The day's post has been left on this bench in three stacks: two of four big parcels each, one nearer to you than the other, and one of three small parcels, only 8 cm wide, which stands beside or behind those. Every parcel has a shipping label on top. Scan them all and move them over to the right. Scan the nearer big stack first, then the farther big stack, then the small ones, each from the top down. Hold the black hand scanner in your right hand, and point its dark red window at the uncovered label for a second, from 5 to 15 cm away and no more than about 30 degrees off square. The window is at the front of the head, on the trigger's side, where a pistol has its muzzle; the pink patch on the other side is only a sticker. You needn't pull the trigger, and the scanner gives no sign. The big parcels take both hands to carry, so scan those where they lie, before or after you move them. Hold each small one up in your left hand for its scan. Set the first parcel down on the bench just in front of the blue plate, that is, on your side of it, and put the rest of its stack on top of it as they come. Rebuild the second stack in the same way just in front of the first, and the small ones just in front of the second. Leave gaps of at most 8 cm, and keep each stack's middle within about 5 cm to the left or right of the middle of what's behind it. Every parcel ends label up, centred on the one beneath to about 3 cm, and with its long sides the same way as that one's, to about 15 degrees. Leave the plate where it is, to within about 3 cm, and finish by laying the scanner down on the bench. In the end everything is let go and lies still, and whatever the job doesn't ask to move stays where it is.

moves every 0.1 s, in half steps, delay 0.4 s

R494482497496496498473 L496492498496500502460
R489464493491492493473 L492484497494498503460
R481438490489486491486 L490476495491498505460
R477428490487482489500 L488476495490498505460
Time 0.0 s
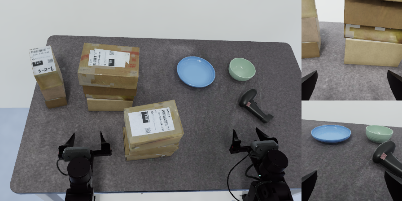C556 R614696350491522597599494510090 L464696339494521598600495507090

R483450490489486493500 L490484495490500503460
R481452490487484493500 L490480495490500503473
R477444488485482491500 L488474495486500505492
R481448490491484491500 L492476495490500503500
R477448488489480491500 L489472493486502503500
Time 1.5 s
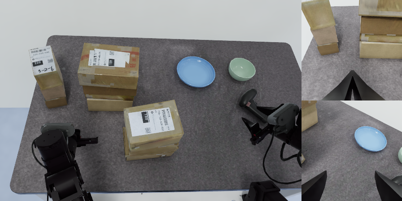C556 R597653345458554573579482559064 L454672334491551586600503508000

R447474487498454496500 L523456490491530491500
R445480487500454498500 L535462489495536491500
R445486489502454500500 L541468490499538492500
R445492491502454500500 L549476490501540492500
R445496491504454500500 L553482491505540492500
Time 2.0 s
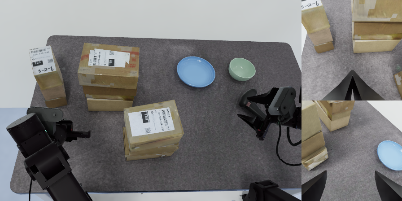C556 R585643344440560552552480583064 L454659332505561579600499495000

R443502491506454501500 L555490489507540495500
R441504491506456503500 L557494489507538495500
R444506493506458505500 L555498489506536497500
R450504496506464505500 L547500490506532497500
R458502496506470505500 L539502491504526496500
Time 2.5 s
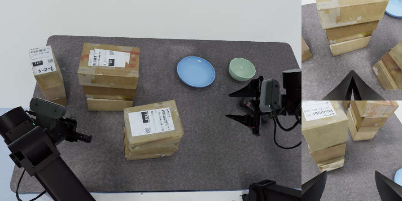C556 R573641343427561531522479595064 L462653329527561574595495469000

R474498496504482504500 L525502494503516494500
R480498496502486504500 L518500496503512494500
R478498496502486504500 L518500496500512496500
R478500496500486504500 L520502496500512496500
R480498496502486504500 L518502496500510496500
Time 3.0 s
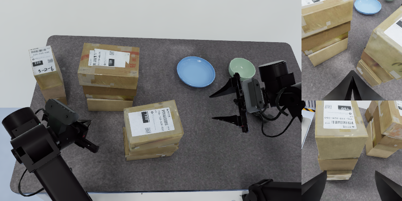C556 R560644343421560510492474596064 L473653327547558567583497445000

R482498496500486504500 L516500495501510494500
R482500496500488504500 L516500495503510494500
R482500494500488504500 L516500495501510494500
R486498495500490504500 L514500495500508496500
R490498495498494502500 L510498497
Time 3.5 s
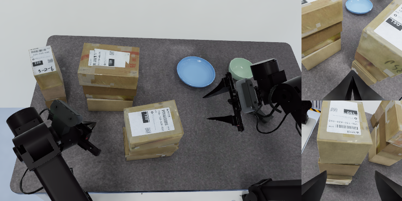C556 R556645343420559503484472595064 L476653326552558563579497439000

R494494495 L506498499
R496494496 L506498501
R498496498 L506496501
R498498496 L504496500
R498498496
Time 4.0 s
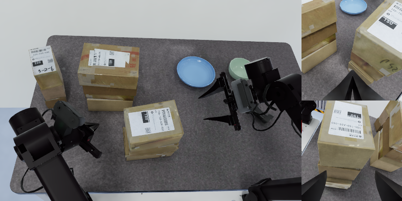C556 R553646342419559499478471593064 L478654325555557561576497435000

hold
hold
hold
hold
hold
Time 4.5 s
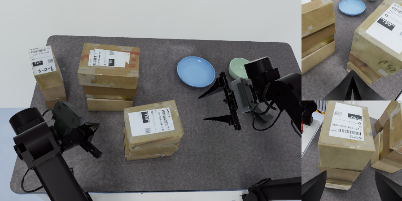C556 R553646342419558498478472593064 L479653325556556561575496434000

R496514502 L508512503502502502500
R490528501 L516524505502506502500
R484542503500500502500 L523536508502508504500
R479548506502500504500 L525544510501508506500
R475548508 L525542514503506508500
R473546506502500504500 L525540516503506506500
R473542506 L527536516506502505500
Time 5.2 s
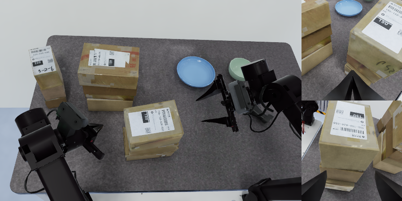C556 R552650342419558497477473594064 L482656325559555559572496431000

R473540506 L529534517506500503500
R467534505504500500500 L528526519506498501500
R466530503 L530520521506494501500
R468518503 L526508518506494501500
R472508501 L520496518504492500500
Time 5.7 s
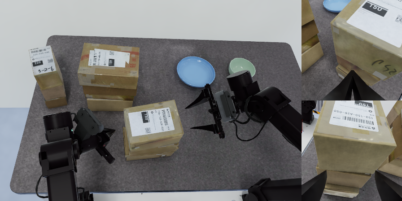C556 R546661341417556495476474594064 L490667326562556554566500425000

R476502500502502502500 L517494514504492500500
R478502496501498506500 L517496510504494500500
R480500494501496506500 L516494505
R482496494501494506500 L518490504
R485482493503494506500 L516476501503504494500
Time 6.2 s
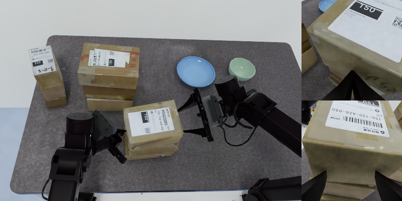C556 R539666340417556495476473593064 L497670329562555556566502425000

R485468493503494506500 L516462499503506494500
R485450491503494506500 L518442500505508492500
R487436491503492510500 L520426500507510491500
R487452491503492510500 L520444500507510491500
R487476489501492508500 L520468498507510491500
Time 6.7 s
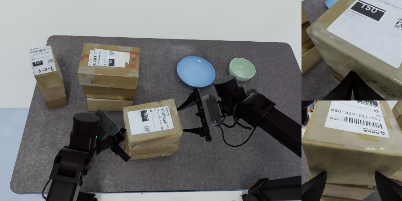C556 R538666341417556496478473594064 L497670330557558558570503429000

R487486489499492508500 L520480498507510491500
R487484489501492508500 L520478500507510491500
R485482489501492510500 L522476500507510491500
R485482491501492510500 L522476500509510491500
R487482491501492510500 L520478500509510491500
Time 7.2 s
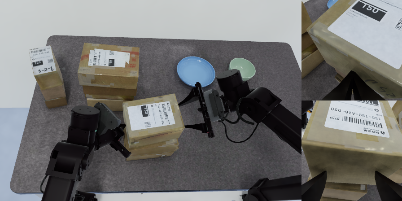C556 R538659342417556497478472593064 L497663330556559558571503429000

R487482489501492508500 L518480498507510491500
R487484489501492508500 L518482498507510491500
R487486489501492508500 L520482498505510490500
R487486489501492508500 L520484496505510490500
R487486489501492508500 L520484496505510490500
R489488489501492508500 L520482496505510490500
